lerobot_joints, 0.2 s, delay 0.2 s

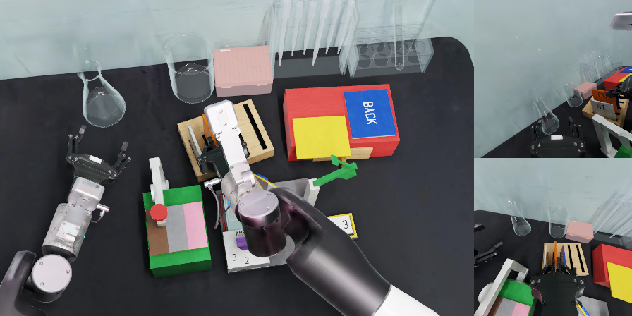R joints 36 7 -50 -80 49 35 -38, 579 54 109, 80 27 -53, 32 -95 0, 5. L joints -11 35 25 -81 -15 -8 2, 579 251 128, 96 -26 -8, -27 -89 -36, 69. Camera 96 35 1084, 42 -2 -91, -4 -100 0
{"right_j1.pos": 36.5, "right_j2.pos": 6.8, "right_j3.pos": -50.2, "right_j4.pos": -79.6, "right_j5.pos": 49.2, "right_j6.pos": 34.7, "right_j7.pos": -38.1, "right_grip.pos": 7, "left_j1.pos": -11.2, "left_j2.pos": 35.3, "left_j3.pos": 25.5, "left_j4.pos": -81.5, "left_j5.pos": -15.2, "left_j6.pos": -7.7, "left_j7.pos": 2.3, "left_grip.pos": 100}

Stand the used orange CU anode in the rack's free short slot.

{"right_j1.pos": 37.1, "right_j2.pos": 7.5, "right_j3.pos": -52.0, "right_j4.pos": -78.9, "right_j5.pos": 50.7, "right_j6.pos": 33.2, "right_j7.pos": -38.4, "right_grip.pos": 0, "left_j1.pos": -11.2, "left_j2.pos": 35.3, "left_j3.pos": 25.5, "left_j4.pos": -81.5, "left_j5.pos": -15.2, "left_j6.pos": -7.7, "left_j7.pos": 2.3, "left_grip.pos": 100}
